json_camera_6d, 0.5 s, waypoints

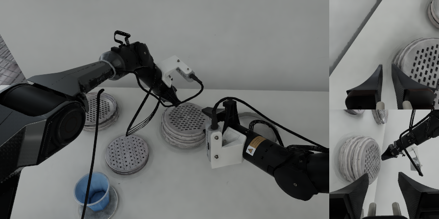R 112 31 496, -52 -35 78, -15 -87 -48, 60. L 22 -39 637, 44 39 81, 53 62 -58, 16. Camera 496, 3 -70 -71
{"right": {"position": [0.112, 0.031, 0.496], "rotation": [-0.844, 0.361, -0.396, -0.145, -0.865, -0.480], "gripper": 0.060}, "left": {"position": [0.022, -0.039, 0.637], "rotation": [0.727, -0.684, -0.069, 0.526, 0.619, -0.583], "gripper": 0.016}}

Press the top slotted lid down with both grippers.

{"right": {"position": [0.111, 0.037, 0.501], "rotation": [-0.840, 0.369, -0.398, -0.188, -0.885, -0.426], "gripper": 0.060}, "left": {"position": [0.028, -0.047, 0.609], "rotation": [0.724, -0.686, -0.067, 0.532, 0.618, -0.579], "gripper": 0.016}}
